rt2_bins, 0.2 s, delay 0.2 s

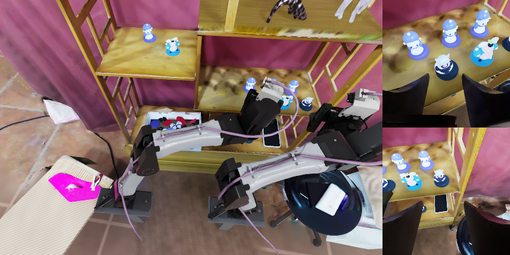R 212 -433 385, 97 -12 -21, -13 -99 -1, 71. L 299 -266 321, 91 -38 -18, -39 -92 -4, 59. Camera -196 -47 900, 54 3 -84, 8 -100 1

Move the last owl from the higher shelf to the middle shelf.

0 128 128 128 128 128 128 45 119 149 137 126 126 102 81
